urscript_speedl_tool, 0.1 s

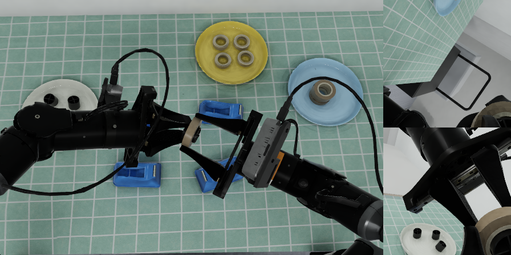R 25 580 207, -90 -2 44, 42 -33 85, 50. L -2 581 219, 91 39 16, 25 -81 52, 24. Camera 858, 3 93 36, 100 -3 0

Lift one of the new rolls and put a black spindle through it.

speedl(in_tool([0.000, 0.000, 0.000, 0.00, 0.00, 0.00]), a=5) # right
rq_move(142) # right
speedl(in_tool([-0.001, -0.001, -0.005, 0.00, 0.00, 0.00]), a=5) # left
rq_move(206) # left
